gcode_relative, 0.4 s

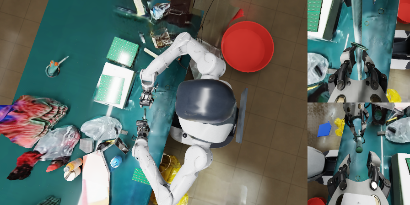R 332 25 207, -6 85 -52, 99 -2 -15, 52. L 327 135 162, 6 -74 -67, -100 -8 0, 17. Camera 263 71 1505, 2 -7 -100, -99 -17 0

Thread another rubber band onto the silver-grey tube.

T1 G91 G1 X-20.9 Y-47.3 Z-19.6 A-8.9 B-0.5 C0.4 S50.5
T2 G91 G1 X0.0 Y0.0 Z0.0 A0.0 B0.0 C0.0 S0.0
